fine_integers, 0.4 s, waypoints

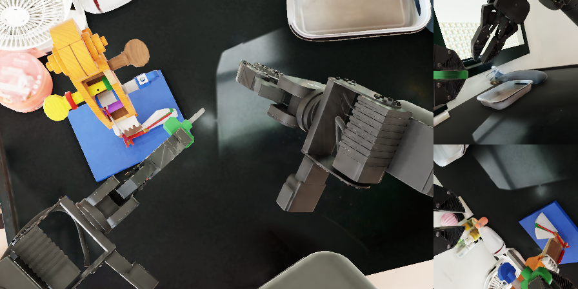R 377 -146 243, 70 15 -69, 37 75 54, 20. L 335 -12 227, 31 -93 -21, 15 26 -95, 12. Camera 190 1 928, 16 -8 -98, -46 -89 0
37703,-14640,24329,7552,22779,5159,1964,33456,-1230,22700,-1029,22074,-17196,1198

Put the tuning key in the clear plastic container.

36495,-18460,23036,11249,23279,6400,2126,30796,-11868,19086,42,21235,-15046,0
